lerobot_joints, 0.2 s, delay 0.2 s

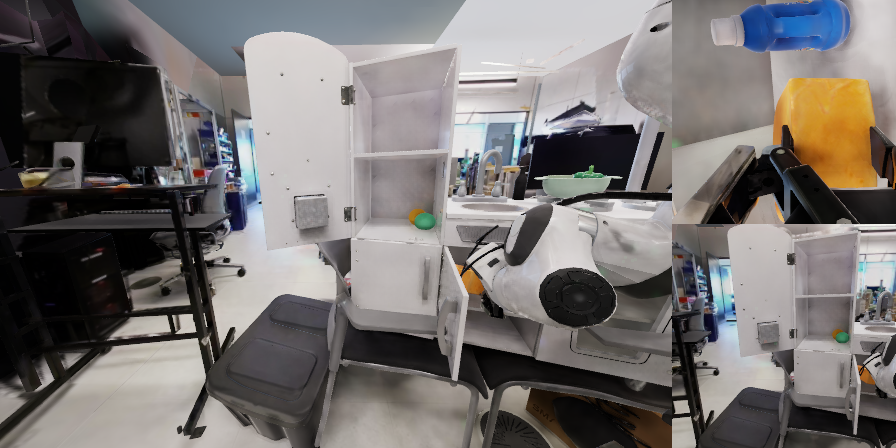R joints -11 60 5 -103 -143 128 76, 688 -157 75, 72 -54 -44, -32 31 -90, 54. Camera 313 370 380, 92 -30 -24, -31 -95 -3
{"j1.pos": -11.1, "j2.pos": 60.3, "j3.pos": 5.3, "j4.pos": -102.9, "j5.pos": -143.2, "j6.pos": 127.9, "j7.pos": 76.0, "grip.pos": 61}

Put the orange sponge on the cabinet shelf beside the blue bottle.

{"j1.pos": -13.7, "j2.pos": 67.6, "j3.pos": 4.4, "j4.pos": -89.4, "j5.pos": -147.8, "j6.pos": 134.2, "j7.pos": 75.1, "grip.pos": 40}
